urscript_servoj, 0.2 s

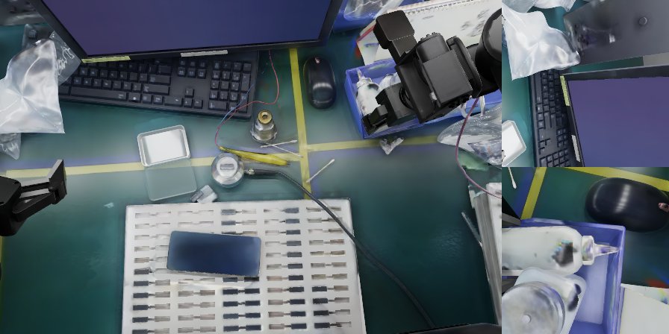R joints -37 -30 30 -73 -106 89 -61, 414 -217 59, 1 10 -99, 26 -96 -10, 53. L joints 25 19 31 -152 15 70 -30, 357 334 238, 79 -20 -58, -26 -97 -2, 107. Camera 158 47 848, 24 -2 -97, -9 -100 0
servoj([-0.6440, -0.5251, 0.5167, -1.2792, -1.8545, 1.5590, -1.0664]) # right
rq_move(127) # right
servoj([0.4366, 0.3322, 0.5491, -2.6570, 0.2654, 1.2195, -0.5205]) # left
rq_move(0) # left

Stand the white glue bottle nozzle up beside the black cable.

servoj([-0.6788, -0.5684, 0.6163, -1.2922, -1.8307, 1.4945, -0.9625]) # right
rq_move(185) # right
